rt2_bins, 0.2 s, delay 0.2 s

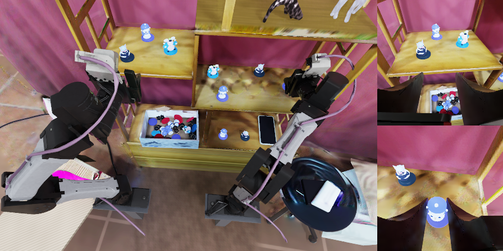R 397 -391 354, 98 14 -13, 15 -99 1, 31. L 209 147 505, 99 -8 8, -8 -100 -1, 58. Camera -196 -47 900, 54 3 -84, 8 -100 1

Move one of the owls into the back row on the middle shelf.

0 128 128 129 128 127 127 214 128 128 128 128 128 128 84
